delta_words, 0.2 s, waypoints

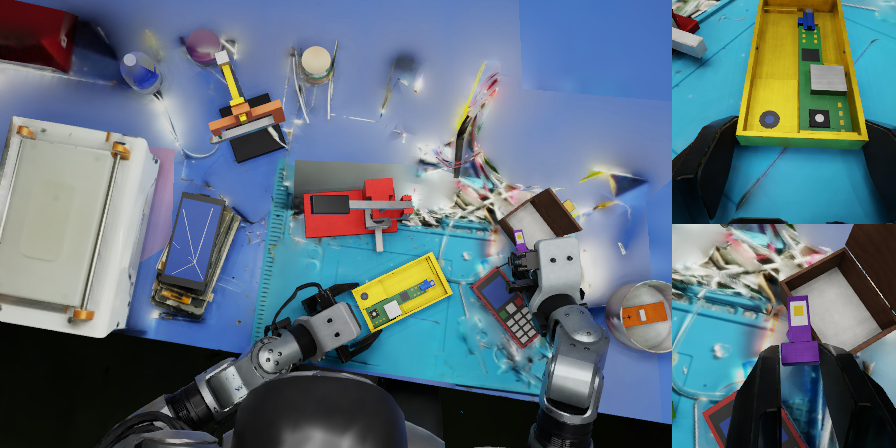R 266 810 65, -10 74 66, 99 4 11, 20. L 46 862 -7, 78 50 37, 44 -1 -90, 68. Camera 873, 1 99 14, 100 -1 0

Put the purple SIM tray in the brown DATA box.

R right 8 up 9 away 13 tipaway 2 cw 1 tipright 1 close 16 L tipaway 0 close 16
